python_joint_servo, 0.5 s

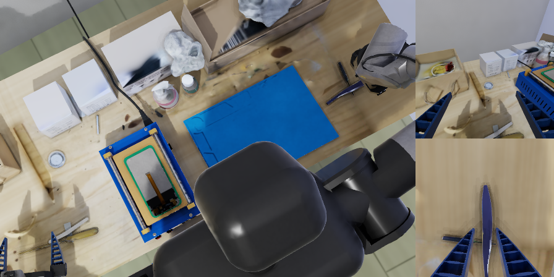R joints -22 -100 61 -106 112 -45 -150, 210 -513 37, 1 -20 -98, -100 -3 0, 33. L joints 28 14 53 -109 -69 -75 -12, 248 406 203, 90 -37 -24, -38 -92 0, 101. Camera 77 45 1381, 15 -8 -99, -49 -87 0
right.servo_j([-0.378, -1.753, 1.062, -1.853, 1.956, -0.788, -2.610])
right.gripper.move(0.033)
left.servo_j([0.491, 0.251, 0.920, -1.903, -1.204, -1.313, -0.214])
left.gripper.move(0.101)

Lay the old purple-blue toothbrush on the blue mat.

right.servo_j([-0.373, -1.714, 1.070, -1.822, 1.985, -0.785, -2.601])
